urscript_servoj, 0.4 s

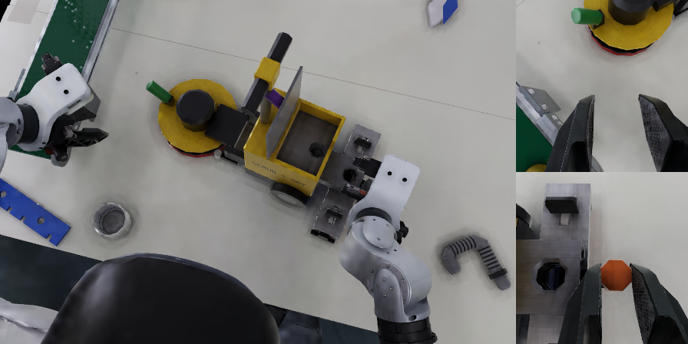R joints -14 -25 8 -21 65 53 -54, 303 -167 62, 70 -11 -71, -18 -98 -1, 19. L joints -14 62 8 -12 -13 57 -64, 277 244 129, 42 -39 -82, -67 -74 1, 32. Camera 83 -36 761, 27 7 -96, 24 -97 0
servoj([-0.2394, -0.4388, 0.1357, -0.3685, 1.1336, 0.9192, -0.9459]) # right
rq_move(197) # right
servoj([-0.2507, 1.0823, 0.1401, -0.2160, -0.2276, 0.9972, -1.1255]) # left
rq_move(156) # left

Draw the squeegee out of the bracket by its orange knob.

servoj([-0.2000, -0.5098, 0.0844, -0.3740, 1.1525, 0.9170, -0.8780]) # right
rq_move(234) # right
rq_move(161) # left
